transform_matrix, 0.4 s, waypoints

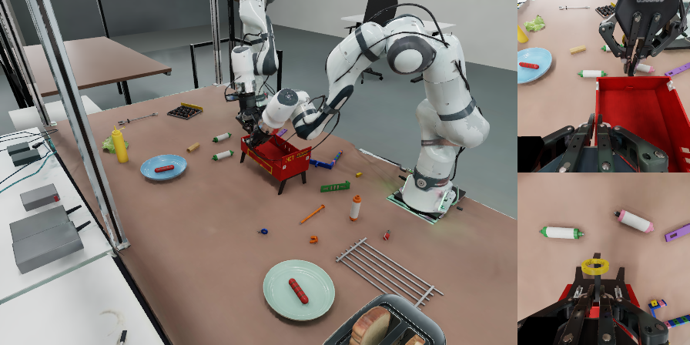R 304 -157 149, 0 19 -98, -100 5 1, 10. L 382 -49 139, -2 -60 -80, -100 5 -1, 5. Camera 1126 908 806, -53 -65 -55, -78 63 0
right matrix: -0.052 -0.999 0.003 0.304 -0.980 0.051 0.191 -0.157 -0.191 0.007 -0.982 0.149; gripper: 0.010
left matrix: -0.045 -0.999 -0.023 0.382 -0.799 0.050 -0.599 -0.049 0.600 -0.009 -0.800 0.139; gripper: 0.005

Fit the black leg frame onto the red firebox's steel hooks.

right matrix: -0.046 -0.999 0.016 0.302 -0.980 0.048 0.196 -0.157 -0.196 -0.006 -0.981 0.169; gripper: 0.000
left matrix: -0.040 -0.999 -0.030 0.381 -0.798 0.050 -0.600 -0.051 0.601 0.000 -0.799 0.138; gripper: 0.000
